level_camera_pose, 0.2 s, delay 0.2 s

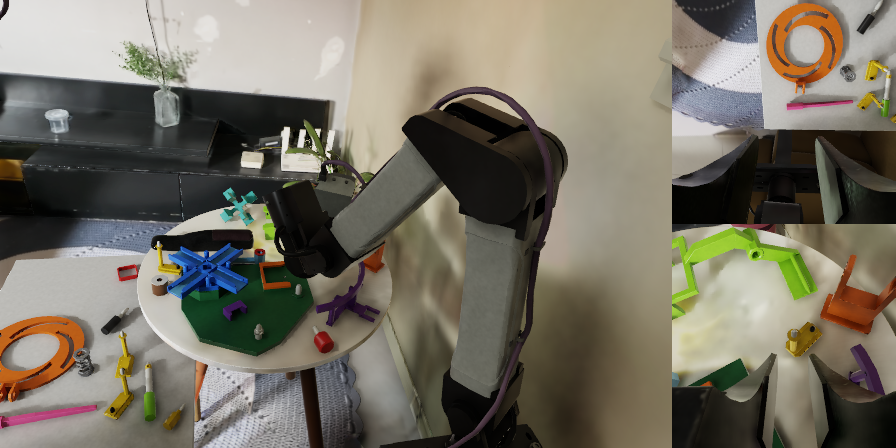R 40 496 671, 23 36 90, 97 0 -25, 25. L -421 340 461, -9 94 34, 98 2 20, 47. Camera 560, 6 55 83, 99 -11 0
R510624418523536590597500475025 L395585365491594534598502520047

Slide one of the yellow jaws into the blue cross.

R510625418524536590597500475025 L393581364490591541598501521048
